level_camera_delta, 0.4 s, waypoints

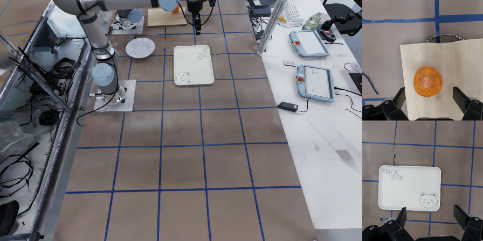R 70 641 891, 13 99 3, 11 1 -99, 82. L -72 893 1611, -1 100 -1, -2 -1 -100, 82. Camera 1003, -2 88 47, 100 2 0

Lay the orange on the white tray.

L497569499
